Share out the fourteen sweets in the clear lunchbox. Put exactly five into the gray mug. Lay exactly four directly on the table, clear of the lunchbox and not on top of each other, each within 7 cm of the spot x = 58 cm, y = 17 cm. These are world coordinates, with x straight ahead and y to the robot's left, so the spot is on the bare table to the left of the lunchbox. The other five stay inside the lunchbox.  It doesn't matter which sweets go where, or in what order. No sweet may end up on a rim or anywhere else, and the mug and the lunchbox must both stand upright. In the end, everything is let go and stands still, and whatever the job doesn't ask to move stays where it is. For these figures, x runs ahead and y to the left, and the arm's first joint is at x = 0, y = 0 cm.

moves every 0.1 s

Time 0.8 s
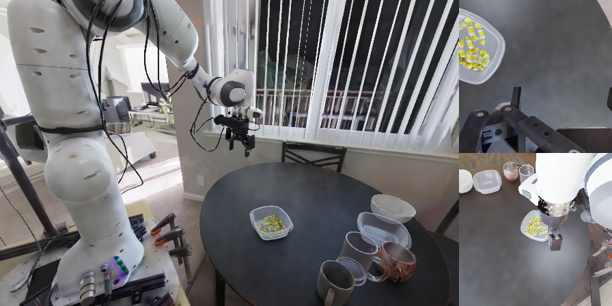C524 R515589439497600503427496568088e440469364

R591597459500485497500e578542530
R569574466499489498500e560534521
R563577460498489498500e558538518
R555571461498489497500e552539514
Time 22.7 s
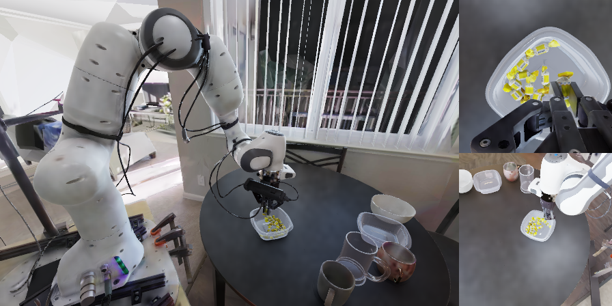C524 R541634401501600502418500557014e467485369

R500500497497501501490
R500499497497501501490
R499499497497501501490
R499499498498501501490
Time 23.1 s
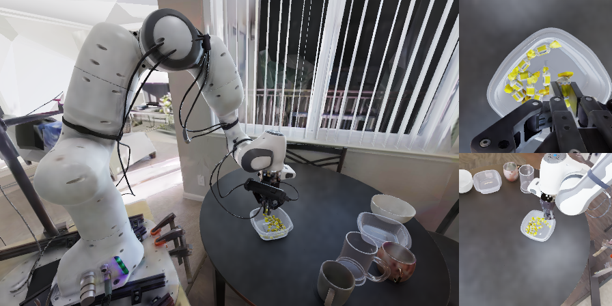C524 R541635401501600501418500557014e467485369

R499499499
hold
hold
hold
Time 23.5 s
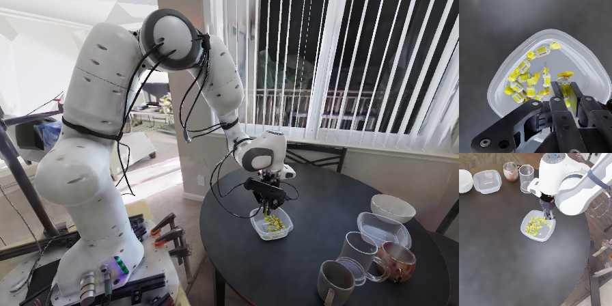C524 R541635401500600500418500557014e467485370

hold
R507499494500503500490e503501497
R527497477500510500490e511505490
R554495451500520500490e522512478
R578493420500530500490e534519463
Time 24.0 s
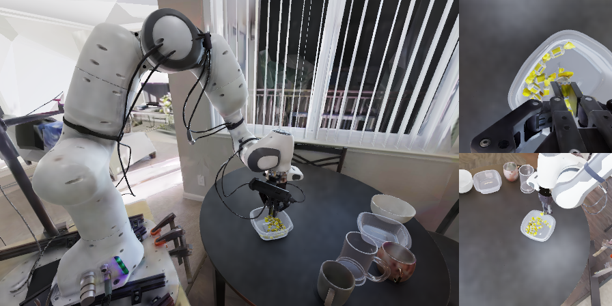C524 R549633393500600499426501567014e470486366

R593493391501537500490e541526449
R569498416501527500490e532522460
R564499410502528501490e531525456
R555499412502530501490e527527455
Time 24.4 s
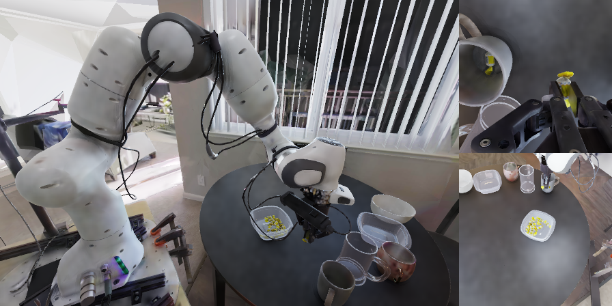C524 R569630363500600498448502586014e478491355

R550498412502530500490e524526455
R539499428502523500490e518522461
R524502459502514500490e512516475
R513504490503507500490
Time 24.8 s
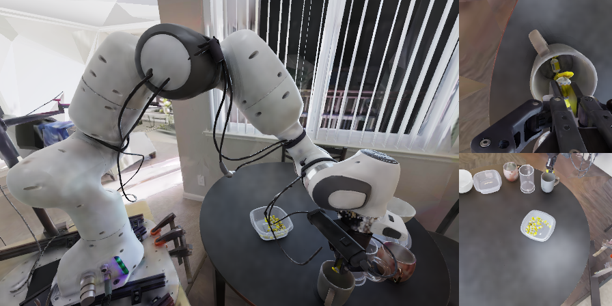C524 R581628336500600497473502596014e483496343

R507504509503502500490
R504503514
R502502510
R502501505
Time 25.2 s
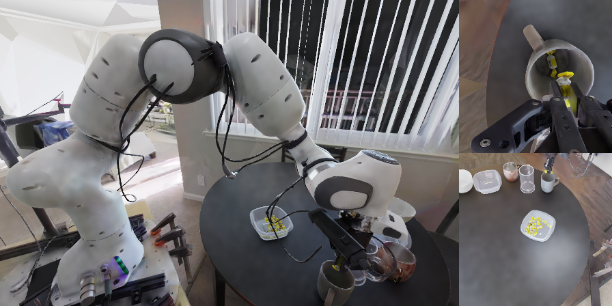C524 R582629338500600499474501597014e484498343

R501501502
hold
hold
hold
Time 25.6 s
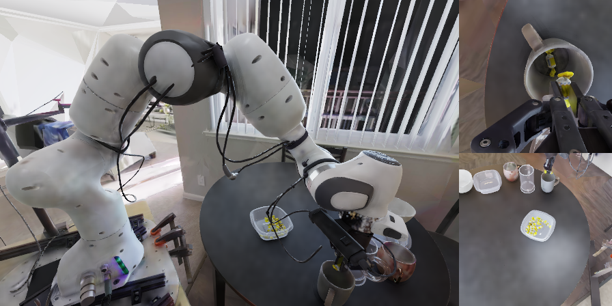C524 R582629339500600500475500597014e484498342

hold
hold
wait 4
R501513500
R502526501
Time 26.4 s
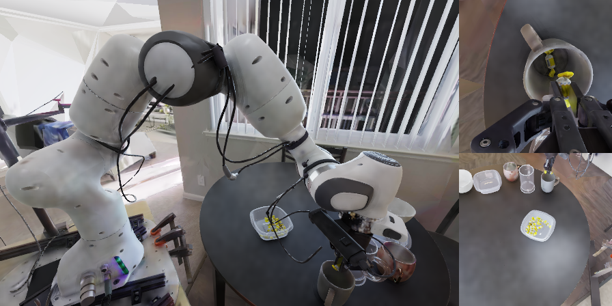C524 R582630339499600500475500597014e485499342

R503538501
R505545501
R507543501
R507537500
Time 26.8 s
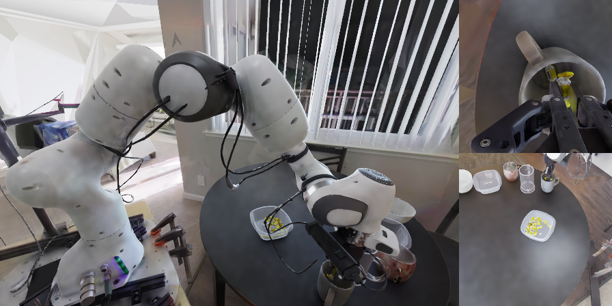C524 R581642339497600500475499597014e488505342

R507526500499500497490
R506517500499500497490
R506508500499500497490
R506502500499500497490
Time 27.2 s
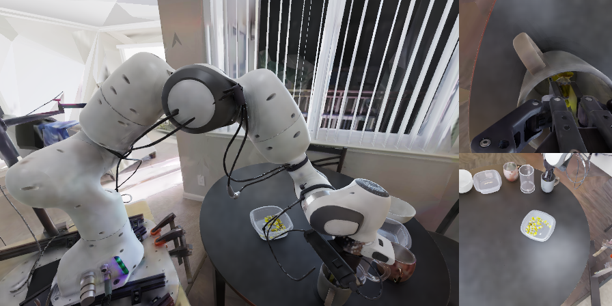C524 R581648339497600500475499597014e490509341

R506500500499500497490
R505500500499500497490
R504500500499500497514
R504501500499500497508
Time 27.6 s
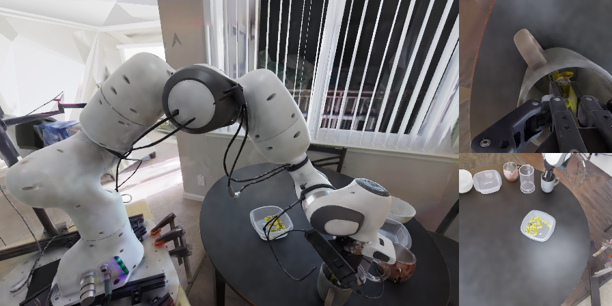C524 R582647339498600500475499597017e491509342

R502501500499500498508
hold
R492498499
R485494499
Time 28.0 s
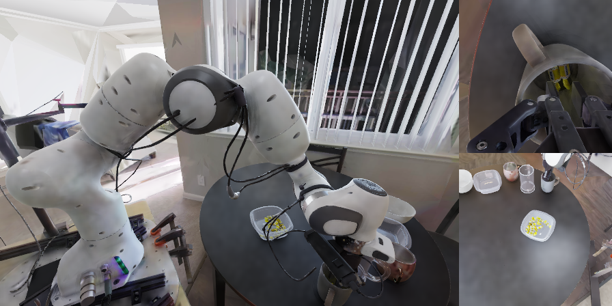C524 R583648340500600500474500597021e490509342

R485479499
R485464499
R488453499
R489448499
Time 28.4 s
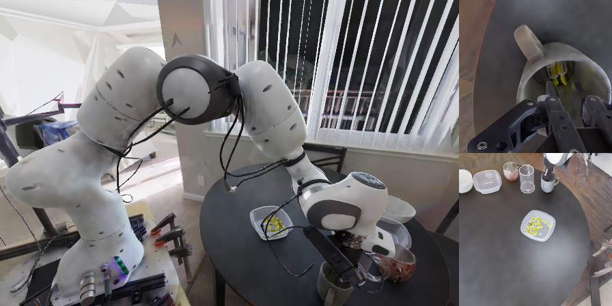C524 R583642340502600500474501597021e488504342

R487448499
R485450499500500503500
R485463499500500503500
R484476499500500503500
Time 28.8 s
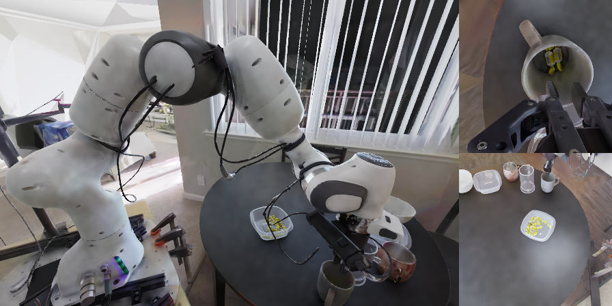C524 R583630340503600500474501597021e484498342

R487489499500500504500
R490497499500500504500
R495500498500500504500
R498501498500500503500
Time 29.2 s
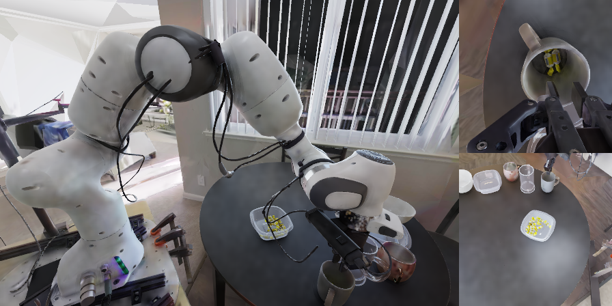C524 R582629340502600500474501597021e483496342

R501503498
R501502498
R502501498
hold
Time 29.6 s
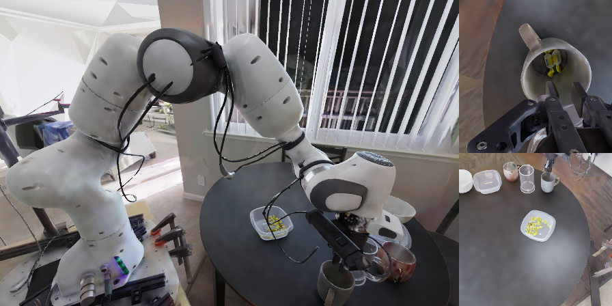C524 R582630339502600500474501597021e484497342

R501499499
R500498499
R500498499
R500498499
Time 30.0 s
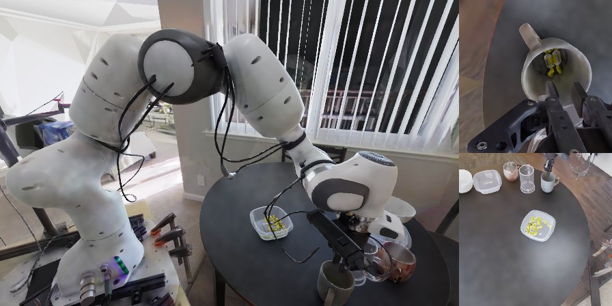C524 R582630339501600500474501597021e484497342

hold
hold
hold
hold
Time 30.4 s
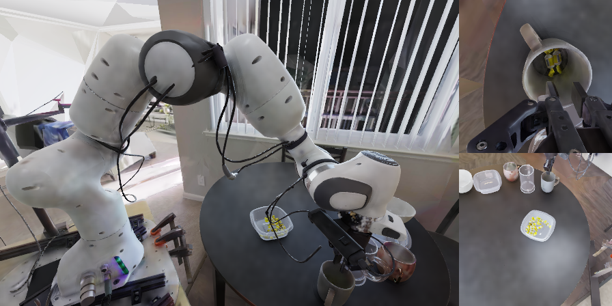C524 R582629339500600500474500597021e484498342

R498502505499499500500e500499504
R495505521497494499500e499498513
R489509544493488498500e497496527
R481514570490480496500e493493542
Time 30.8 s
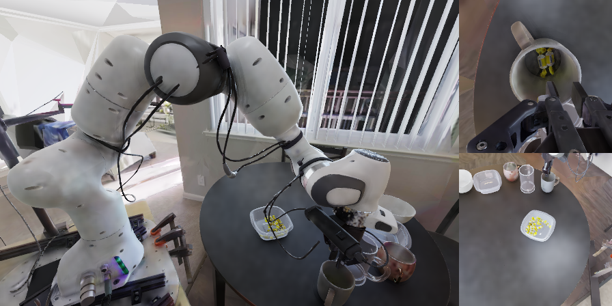C524 R581631346499600496467504594021e484498347

R471517591488475494500e488490555
R459518605488470492500e481488562
R448516609489468491500e473485563
R438512605492467491500e467482559
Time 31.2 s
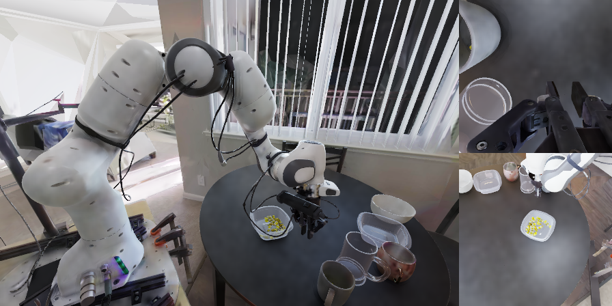C524 R571639379508598484439518577021e481498365

R432507594495468491500e463480551
R432502578497471492500e462479541
R439497558499476494500e465479528
R454493535501484496500e473481515
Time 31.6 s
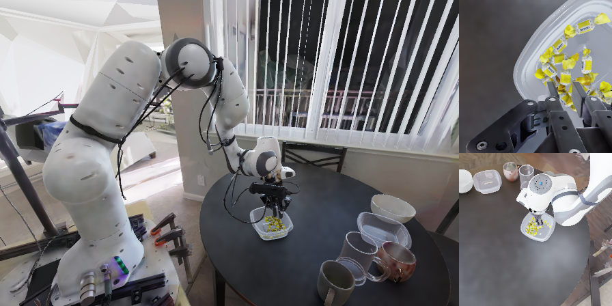C524 R553644406519597483420526554021e472496380

R472490514502491497500e482483503
R486489500503496498500
R493489495503499498500
R494490495503500499500
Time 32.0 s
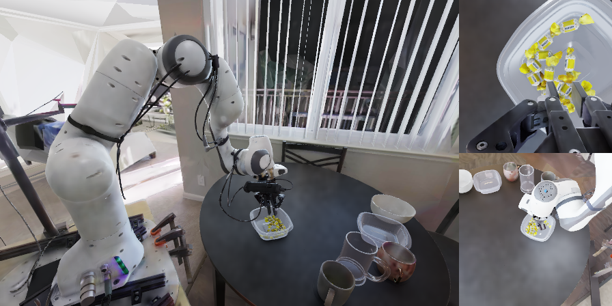C524 R549643408522596483417527549021e469495382

R493491498503500499500
R492492500504500499500
R492493500503500499500
R493495499
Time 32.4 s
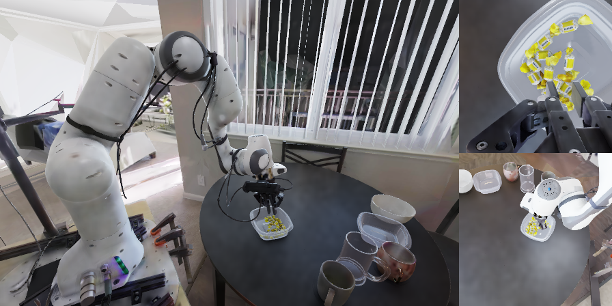C524 R548641408523596485417527549021e469493381

R495497500
R498499501
hold
R501502501
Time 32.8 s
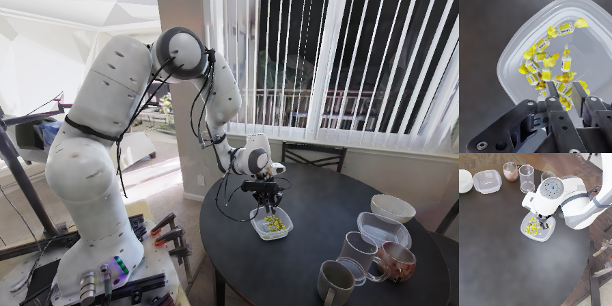C524 R547640408523596486418527550021e468492381

R502502501
R502502501
R502502501
R502502501
R502502501
R502502501
R502502501
R502517499
R502532498
R503538498
R503541496
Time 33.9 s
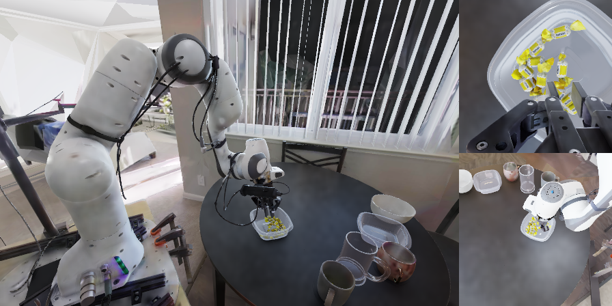C524 R546647407522597486417526550021e470495382

R503540495
R504530495
R505521497
R506511499
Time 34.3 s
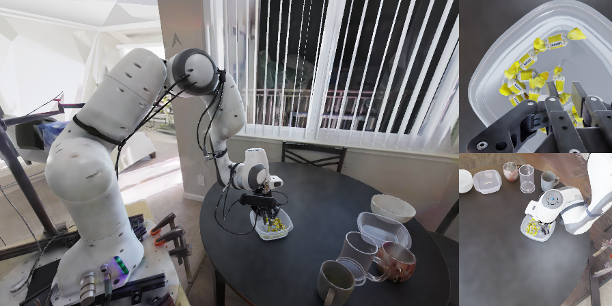C524 R545656406521597487417525550021e474501385

R506504500
R505501500
R505500499
R504500499
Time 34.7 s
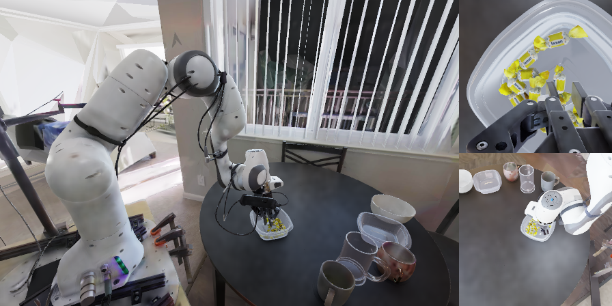C524 R546656406521597487417525550021e474502385

R504500498
R503505499
R502509500
R501513500
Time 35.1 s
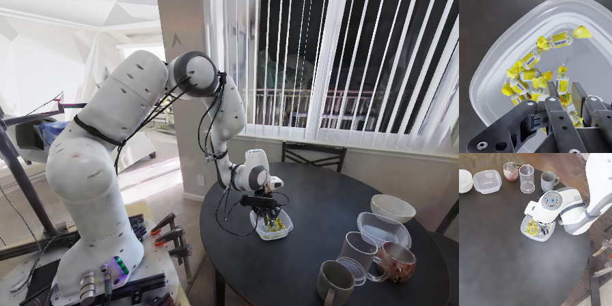C524 R546657406522596486417526550021e474503386

R501515500
R502513500
R502510500
R502507500
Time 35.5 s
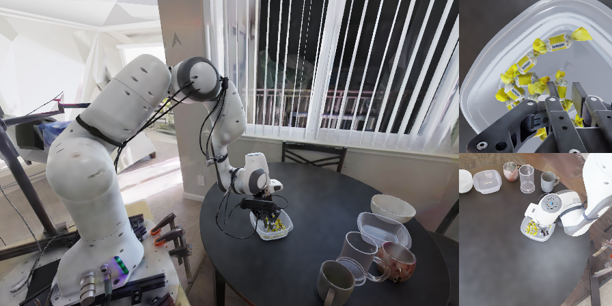C524 R546660406522596486417526550021e475506387

R501504500
R501502500500500500478
R501501500500500500478
R501501500500500500480
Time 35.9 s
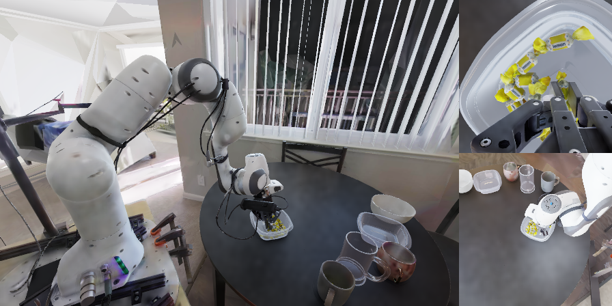C524 R547661406523596486417527550013e475506388

R500501500500500500487
R493497498500500500487
R487493496500500500487
R482479497
R479465499
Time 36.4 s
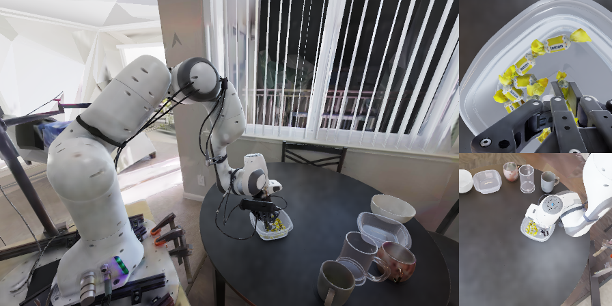C524 R545661406523596486417527550013e474505387

R480445501504501507490
R482429501508501514490
R485419496511500520490
R489413491513499522490
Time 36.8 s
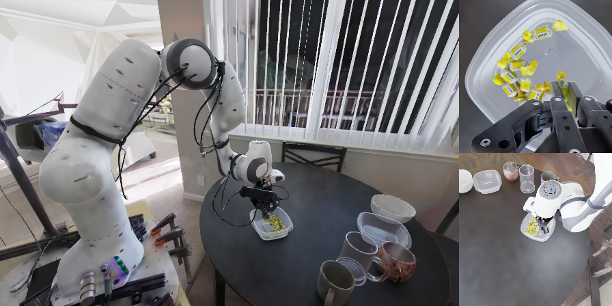C524 R543646409512599493417513553013e473495376

R490433488509498516490
R486459491505497510490
R483484499502497506490
R482499506501497505490
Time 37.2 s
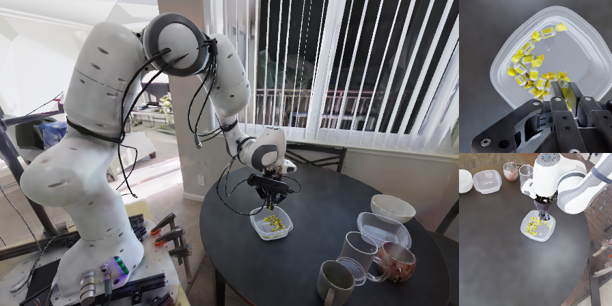C524 R545633406504600499416504554013e471487363

R487503506501497505490
R493503505501498504490
R498504504501498504490
R499502504501498503490
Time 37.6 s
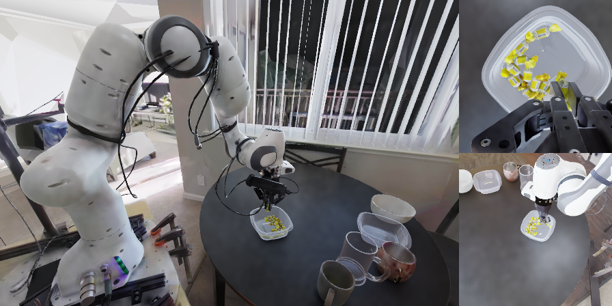C524 R543635407503600499416503553013e472487364

R499500503500498503490
R498499503500498503490
R497498502500498503490
R496497502500498503490
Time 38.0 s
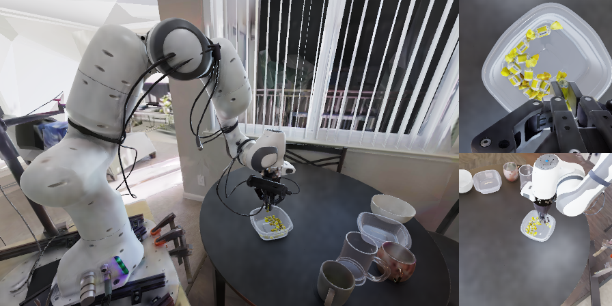C524 R544635408503600499416503553013e473488364

R496497502500498503490
R496497502500498502490
R497497502
R498498501
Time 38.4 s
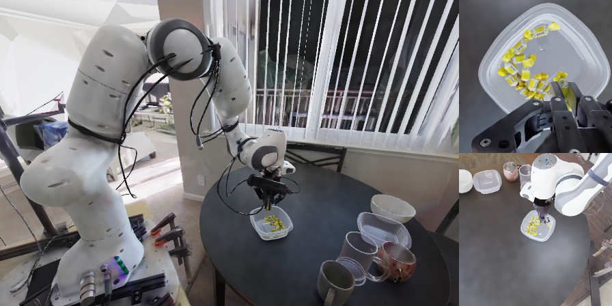C524 R543635408501600499414501552013e473488364

R498498500
R499498499
R499498499
R499498499
R499498499
R499498499
R499498499
R499498499
R499499499
R499499499
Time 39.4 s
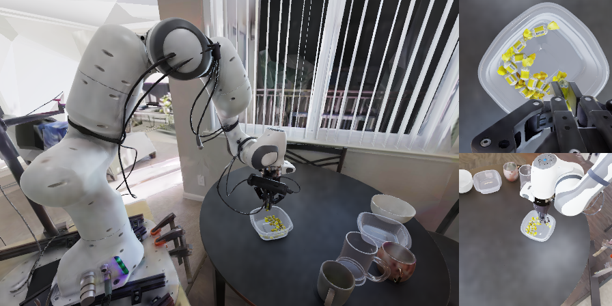C524 R543634408501600499414501552013e473488363

R498500499
R498500499
R515499482500507501490e504502493
R553495436500524501490e515509479
R595490373500544500490e526518460
R586492387500538499490e525518464
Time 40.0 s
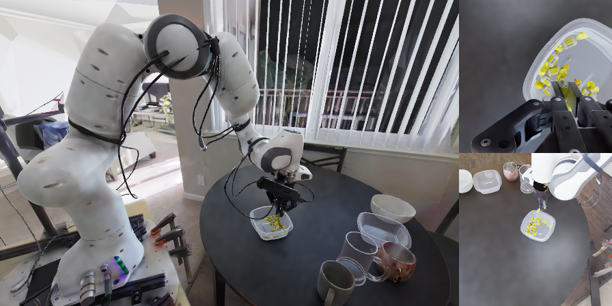C524 R557631389500600499429501571013e474488358

R592494354500545499490e531526453
R559504406500532500490e526525470
R557504393501536501490e527530467
R545505410501531501490e524529473
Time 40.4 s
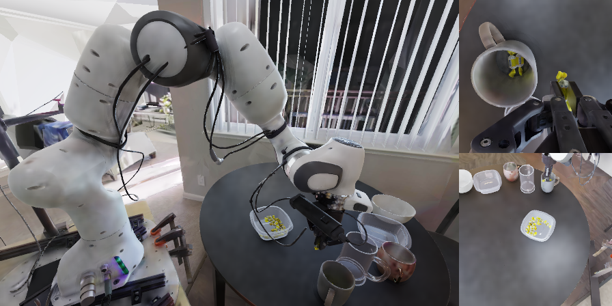C524 R575626351500600499460501592013e479491346

R534507439501522500490e519524481
R523510469500513500490
R514513494500507500490
R510513505499504501490
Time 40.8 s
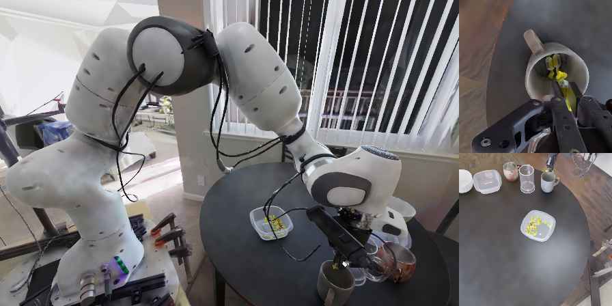C524 R580625338500600500473500596013e481494342

R508512505
R508511502
R507510498
R505507496
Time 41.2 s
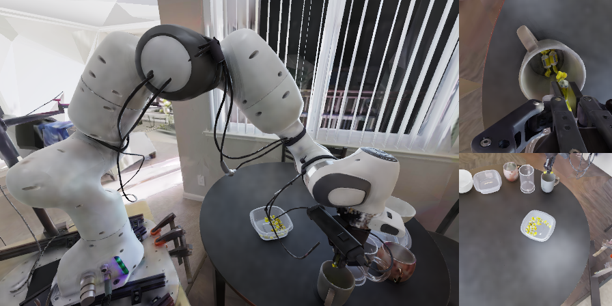C524 R582628340500600500475500597013e483496343

R503504496
R501500496
R500498497
R499497498
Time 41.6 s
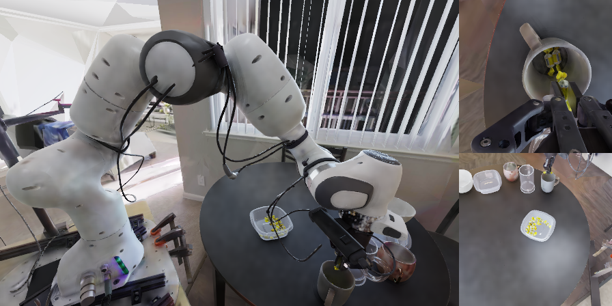C524 R583629339499600500475500597012e484498343

R498498499
R497498500
R497499500
R497499501
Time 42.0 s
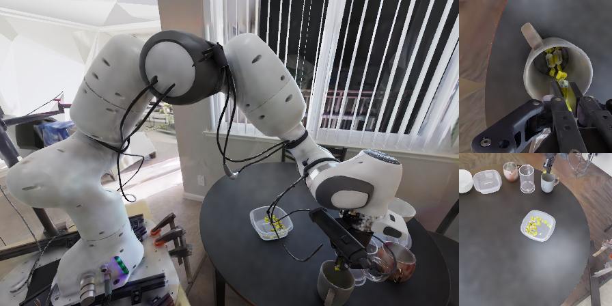C524 R583629339499600499475501597012e484498343

R497499501
R497499501
R497499501
R498513501
R500527501
R502539501
R506548501
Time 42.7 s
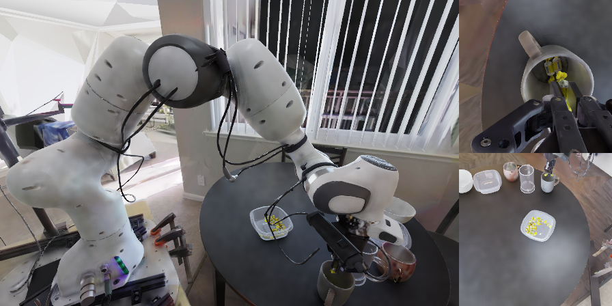C524 R580634339497600499475500597012e485500343

R508547500
R511542500500500497490
R512531500500500496490
R512522500500500496490
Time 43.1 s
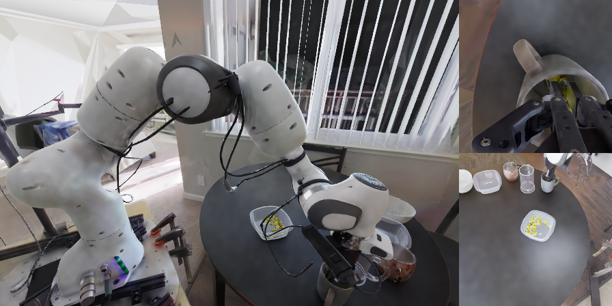C524 R579645339497600499475500597012e489505342

R512513500500500497490
R512508500500500497490
R513506500500500497490
R512506500501500497490
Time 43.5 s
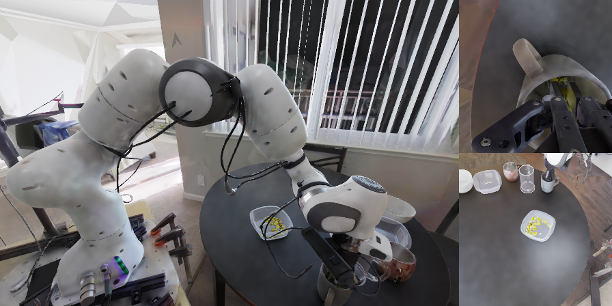C524 R579646339497600499475500597012e489507342

R511506500501500497514
R510507500501500497509
R509507500501500498509
R506505501
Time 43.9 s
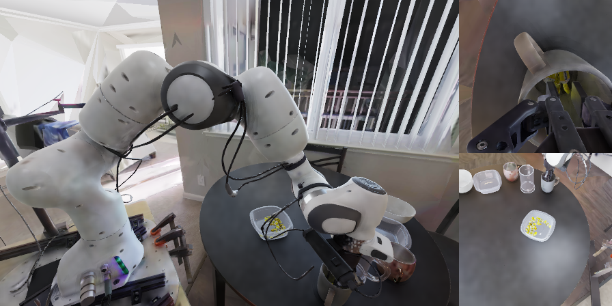C524 R581647339499600499475501597021e490508342

R498500501
R490495501
R488479501
R486465502
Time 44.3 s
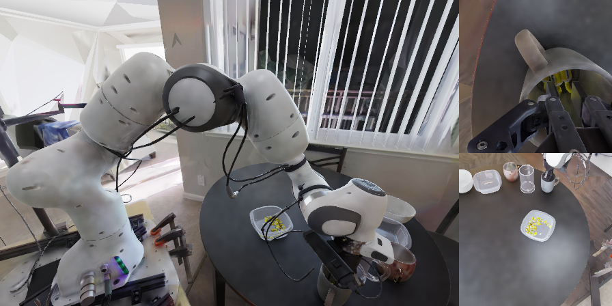C524 R582647339500600499475501597021e490508342

R487453502
R486447502
R483446502
R480448502
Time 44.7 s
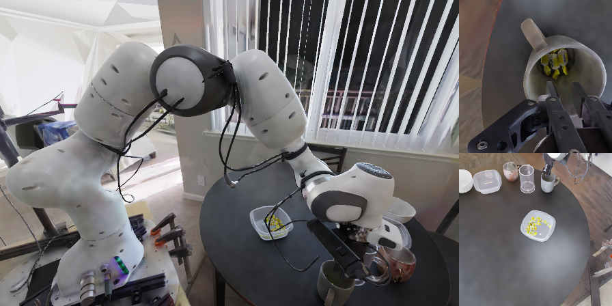C524 R584635339503600499475502597021e487502342

R479462502501499503500
R479475502501499503500
R481488502501499503500
R485496502501499504500
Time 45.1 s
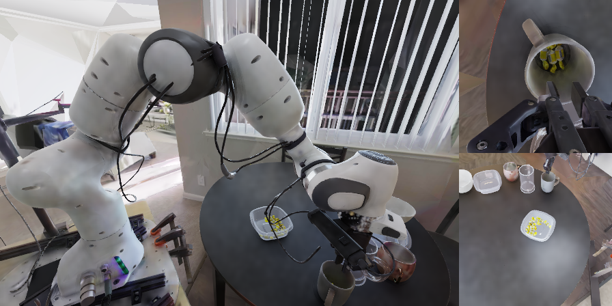C524 R583629339503600499475502597021e484497342

R488499502501499504500
R492500501501499503500
R495501501500500503500
R495501501
